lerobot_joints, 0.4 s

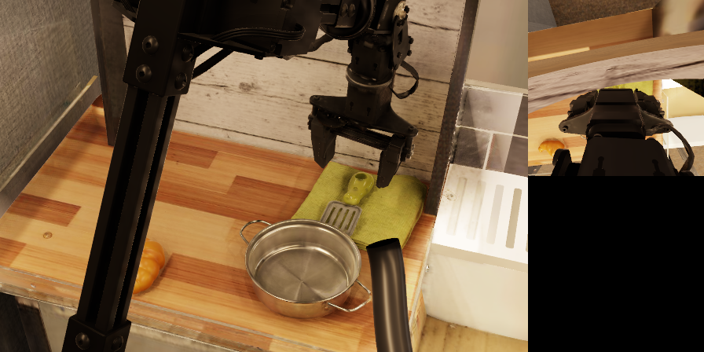R joints -12 29 0 4 62 -4, 380 -81 61, 1 3 -100, -16 -99 -3, 49. Camera -208 -183 564, 71 23 -66, 31 -95 0
{"j1.pos": -11.9, "j2.pos": 28.5, "j3.pos": -0.3, "j4.pos": 4.1, "j5.pos": 62.0, "j6.pos": -4.0, "grip.pos": 100}

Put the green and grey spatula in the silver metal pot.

{"j1.pos": -11.5, "j2.pos": 30.3, "j3.pos": -0.2, "j4.pos": 3.4, "j5.pos": 59.8, "j6.pos": -3.5, "grip.pos": 100}
